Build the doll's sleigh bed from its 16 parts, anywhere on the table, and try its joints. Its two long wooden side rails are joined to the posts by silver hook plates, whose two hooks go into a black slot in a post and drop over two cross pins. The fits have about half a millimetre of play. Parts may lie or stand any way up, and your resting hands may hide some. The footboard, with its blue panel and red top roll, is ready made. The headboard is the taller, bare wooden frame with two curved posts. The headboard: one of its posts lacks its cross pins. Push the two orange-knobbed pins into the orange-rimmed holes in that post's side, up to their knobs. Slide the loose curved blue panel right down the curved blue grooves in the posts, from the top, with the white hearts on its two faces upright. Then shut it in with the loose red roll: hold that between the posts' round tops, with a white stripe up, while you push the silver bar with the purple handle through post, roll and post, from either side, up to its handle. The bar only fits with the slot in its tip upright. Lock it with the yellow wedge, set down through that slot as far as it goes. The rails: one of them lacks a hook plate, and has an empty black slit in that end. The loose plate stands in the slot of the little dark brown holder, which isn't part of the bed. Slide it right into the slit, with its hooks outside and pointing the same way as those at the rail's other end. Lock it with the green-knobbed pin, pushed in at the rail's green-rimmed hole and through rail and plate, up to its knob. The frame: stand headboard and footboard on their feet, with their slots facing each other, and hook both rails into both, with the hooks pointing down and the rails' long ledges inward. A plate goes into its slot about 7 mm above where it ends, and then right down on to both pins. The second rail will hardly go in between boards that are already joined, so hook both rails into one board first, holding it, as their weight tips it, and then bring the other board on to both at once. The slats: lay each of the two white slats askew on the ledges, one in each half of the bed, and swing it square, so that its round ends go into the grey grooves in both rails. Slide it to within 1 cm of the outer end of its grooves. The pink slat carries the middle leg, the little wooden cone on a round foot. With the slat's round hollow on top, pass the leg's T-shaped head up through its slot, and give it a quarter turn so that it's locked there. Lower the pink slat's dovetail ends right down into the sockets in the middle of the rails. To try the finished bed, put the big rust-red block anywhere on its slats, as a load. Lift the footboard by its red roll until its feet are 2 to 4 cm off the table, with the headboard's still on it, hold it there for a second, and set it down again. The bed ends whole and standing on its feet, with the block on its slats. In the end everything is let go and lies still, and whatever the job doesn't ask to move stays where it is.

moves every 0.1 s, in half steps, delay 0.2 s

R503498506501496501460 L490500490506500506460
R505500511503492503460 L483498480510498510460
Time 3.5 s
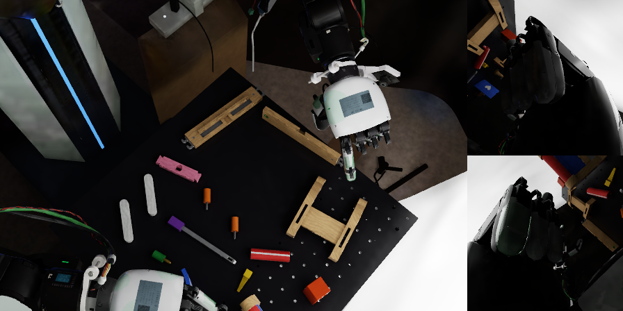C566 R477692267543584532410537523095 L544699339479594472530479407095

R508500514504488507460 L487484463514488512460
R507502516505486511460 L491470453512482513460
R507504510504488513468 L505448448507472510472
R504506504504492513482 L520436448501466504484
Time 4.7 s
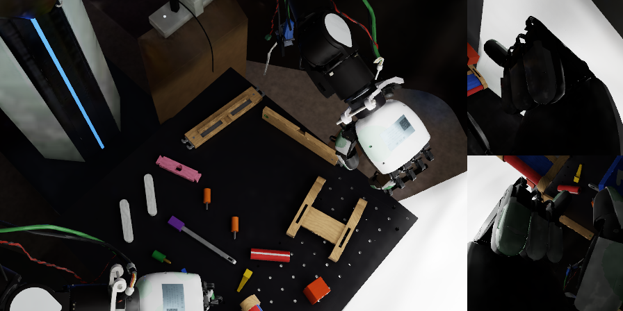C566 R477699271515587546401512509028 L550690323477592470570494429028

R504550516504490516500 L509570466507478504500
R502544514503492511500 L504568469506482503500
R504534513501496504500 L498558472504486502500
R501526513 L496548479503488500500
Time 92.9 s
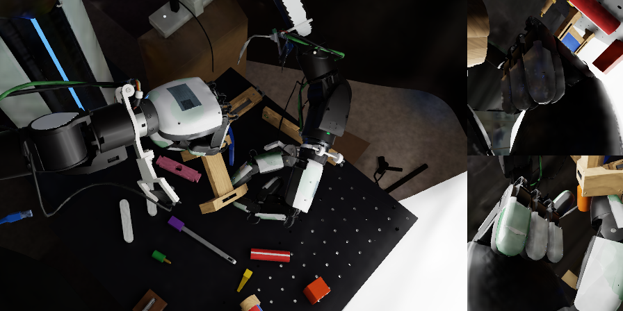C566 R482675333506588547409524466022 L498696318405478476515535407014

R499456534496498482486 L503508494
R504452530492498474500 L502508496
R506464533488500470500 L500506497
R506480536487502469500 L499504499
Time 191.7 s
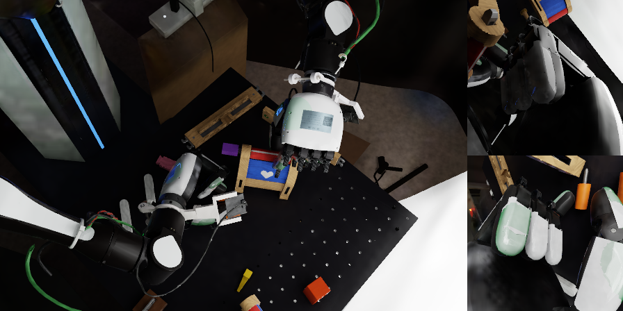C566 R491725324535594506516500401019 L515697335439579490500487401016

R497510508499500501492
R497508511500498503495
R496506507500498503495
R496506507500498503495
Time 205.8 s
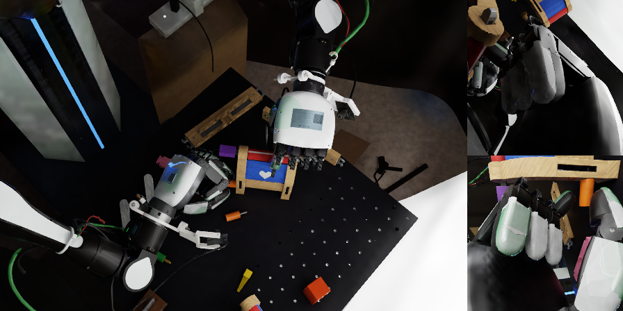C566 R491720331543576548481560422018 L514698335446583488499485401015

R496476482480490500505 L493504501
R509472472473490498505 L493504501
R515470466469490496505 L493504501
R513480468465490498505 L493504501
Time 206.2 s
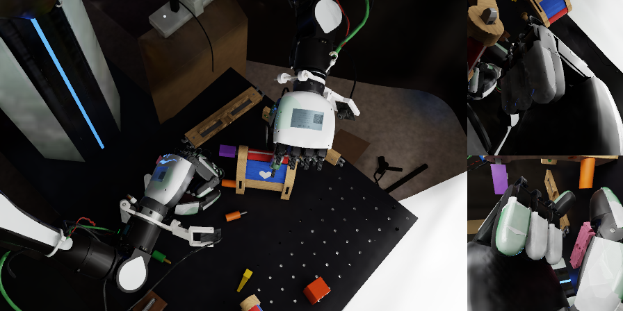C566 R488719330540581543486551415019 L514698335446583488499485401015

R513482468465492498505 L493504501
R513486471465492498505 L493504501
R513490471465490498505 L493504501
R513490471466490499505 L493504501
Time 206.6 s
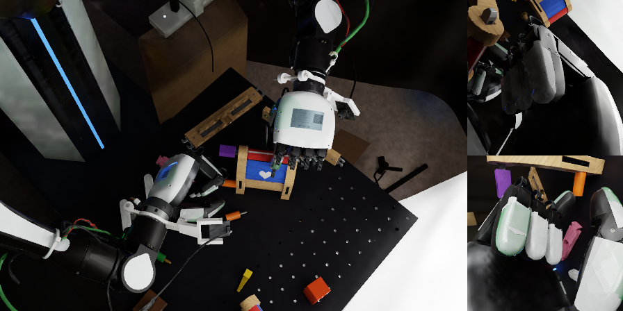C566 R489717324537589525493530405019 L514698335446583488499485401015

R516490471468490498500 L493504501
R519494474472490497500 L493504501
R517500478477492497500 L493504501
R514502486484496498500 L493504501
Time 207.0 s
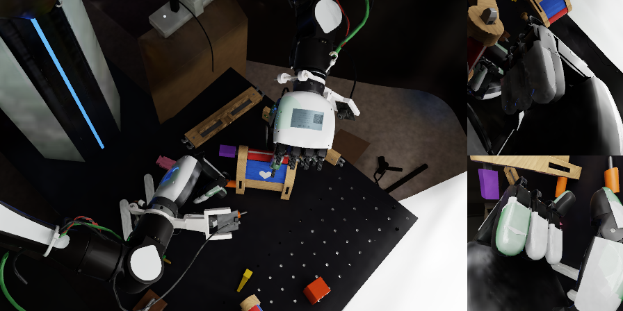C566 R491717318535593506501506400019 L514698335446583488499485401015

R511506497493498498500 L493504501
R508510503 L493504501
R506514503 L493504501
R504518502499498501500 L493504501
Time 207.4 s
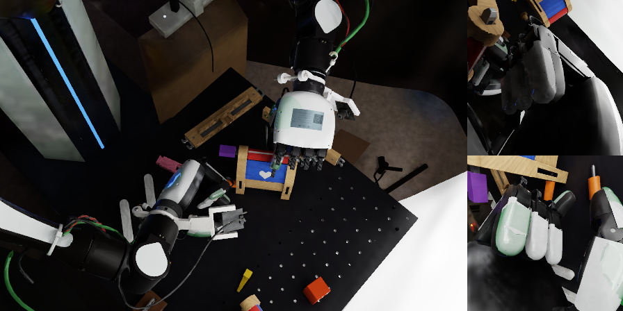C566 R493717315536593499503497400019 L514698335446583488499485401015

R504518502 L493504501
R503512503 L493504501
R501506504 L493504501
R503502503 L493504501
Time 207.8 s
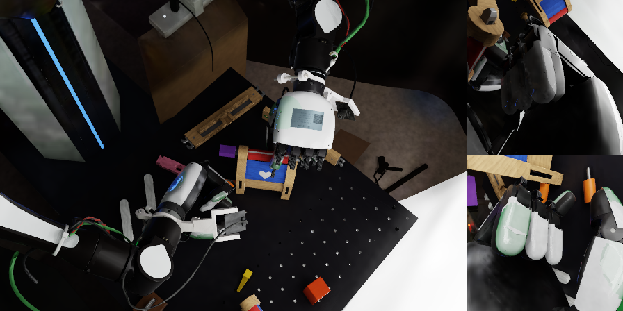C566 R493720315536593498504496400019 L514698335446583488499485401015

L493504501
L493504501
L493504501
L493504501
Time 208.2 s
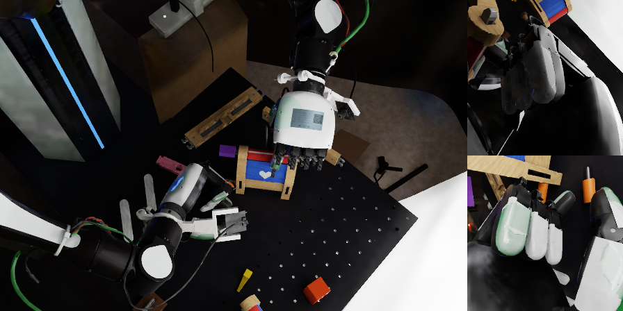C566 R493720315536593498504496400019 L514698335446583488499485401015

L493504501
L493504501
L493504501
L493504501
L493504501
L493504501
L493504501
R504510502 L493504501
R507516502 L493504501
R506520503 L493504501
R504514504 L493504501
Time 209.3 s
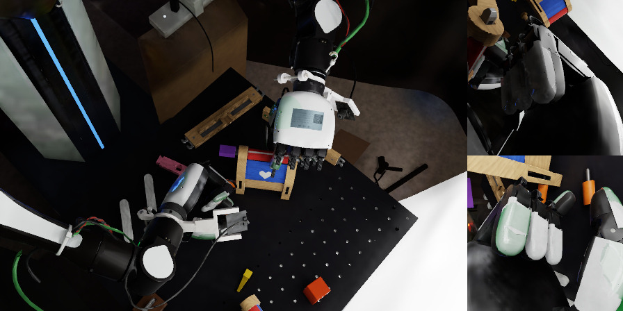C566 R494721315537593498504496400019 L514698335446583488499485401015

R503514503500498500496 L493504501
R503514503 L493504501
R501512501 L493504501
R500510503 L493504501
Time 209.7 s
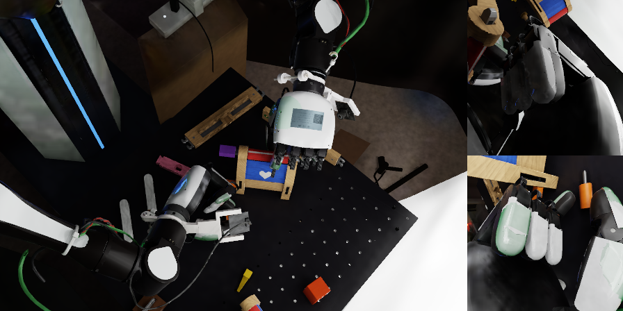C566 R495724315537593498505496400019 L514698335446583488499485401015

R501508501 L493504501
R500510500 L493504501
R500510500 L493504501
R500508503500500500494 L493504501
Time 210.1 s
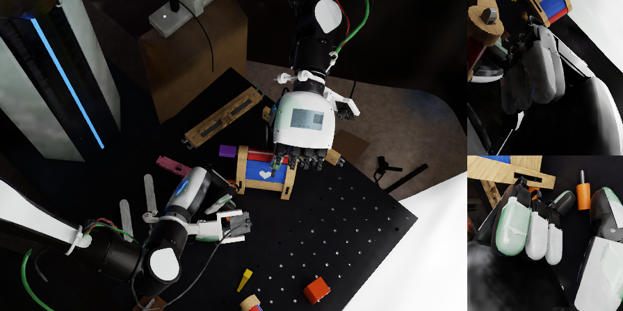C566 R495725315537593498505496400019 L514698335446583488499485401015

R500508503499500501494 L492504500
R498506504499500501491 L493504501
R498506504499500501492 L493504501
R498506507501500501494 L493504501
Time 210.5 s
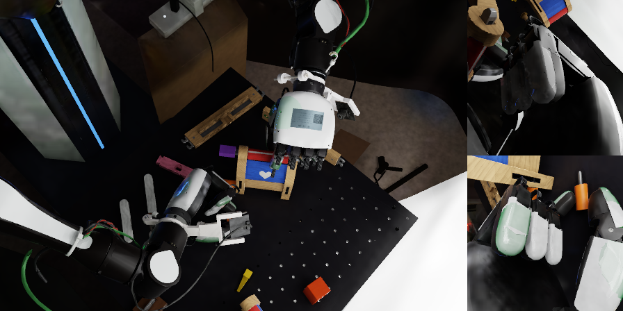C566 R495725315537593498505496400015 L514698335446583488499485401015

R497504506501500501495 L493504501
R497504503499500501495 L493504501
R496504501499500501495 L493504501
R497504500499500501504 L492504500
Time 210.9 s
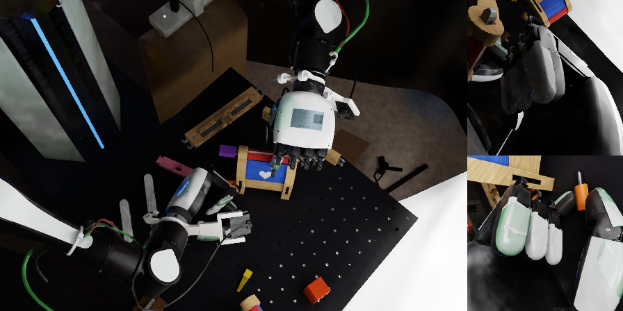C566 R496726315538593498504496400012 L514698335446583488499485401015

R497504500 L493504501
R497504500 L493504501
R497504500 L493504501
L493504501
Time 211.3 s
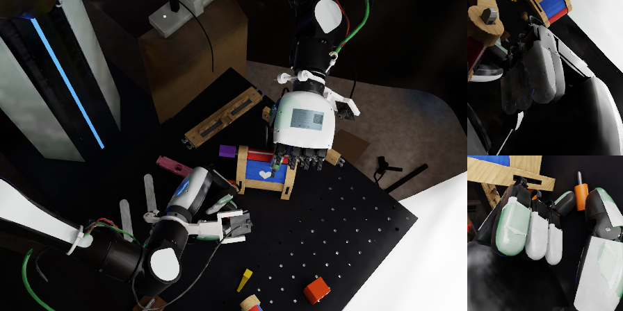C566 R496726316538593498504496400012 L514698335446583488499485401015

L493504501
L493504501
L493504501
L493504501
L493504501
L493504501
L493504501
L493504501
R494488497 L493504501
R492474494 L493504501
R489470500508506500500 L493504501
R491466505516510499500 L493504501
R494460511524516499500 L493504501
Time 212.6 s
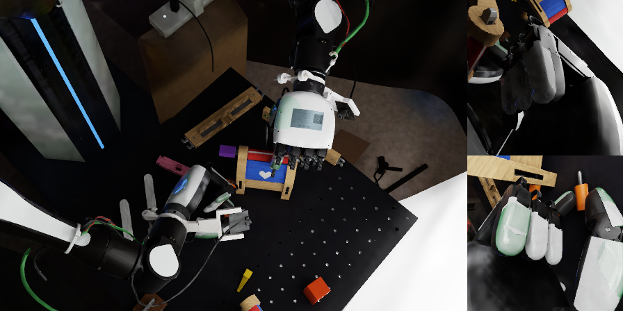C566 R494725316535594498505496400012 L514698335446583488499485401015

R497456517528520498500 L493504501
R495458521534520498500 L493504501
R492460521534520498500 L493504501
R491464520534520498500 L493504501
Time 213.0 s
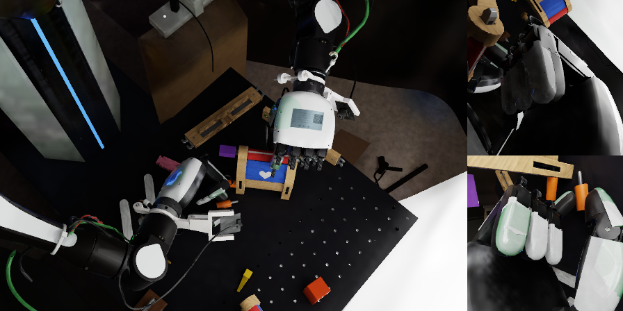C566 R491722321532594509495511401012 L514698335446583488499485401015

R491464520535520497500 L493504501
R497472508523512495500 L493504501
R498476507521512496500 L493504501
R503474509526516495500 L493504501
